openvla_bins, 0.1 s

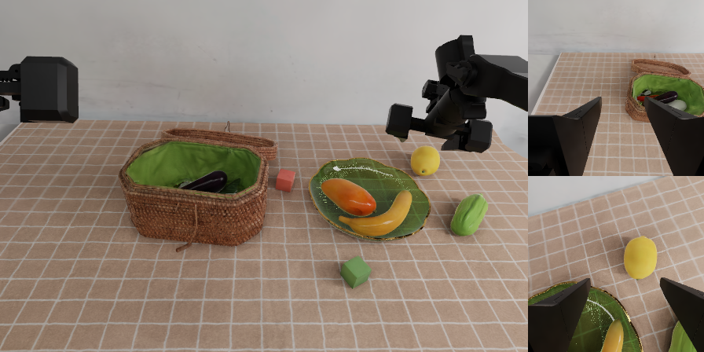R 345 -72 711, 9 31 95, 96 23 -16, 81. L -287 -86 394, -5 -3 100, 100 1 5, 50. Camera 511, 3 -76 -65

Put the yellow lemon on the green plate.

135 129 132 130 136 135 240 128 128 128 128 128 128 150
